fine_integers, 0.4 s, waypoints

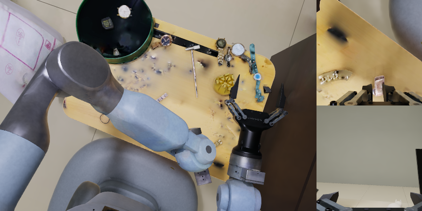R 475 -188 350, 98 19 3, 19 -98 1, 103. L 248 -150 30, -1 -13 -99, -58 81 -11, 16. Camera 293 9 1056, 4 1 -100, 37 -93 1
47520,-18825,34961,-20915,-2048,-21605,10340,24789,-15020,3006,9451,-29409,1944,1628

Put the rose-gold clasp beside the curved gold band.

47506,-18841,34975,-20930,-2057,-21600,10340,24790,-15316,1788,9425,-29404,1962,172
